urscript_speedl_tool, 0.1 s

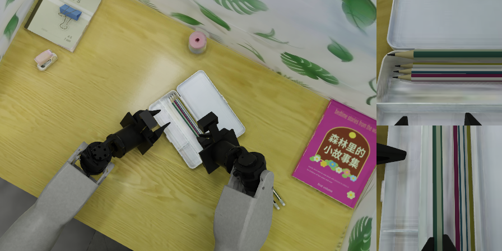R 32 1029 68, -50 77 39, 79 23 58, 6. L -71 1058 124, 69 52 50, 58 0 -81, 39. Camera 1092, 0 99 10, 100 0 0

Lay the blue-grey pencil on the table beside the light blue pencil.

speedl(in_tool([-0.162, -0.002, -0.189, -0.33, -0.01, -0.24]), a=5) # right
rq_move(248) # right
speedl(in_tool([0.000, 0.000, 0.000, 0.00, 0.00, 0.00]), a=5) # left
rq_move(143) # left
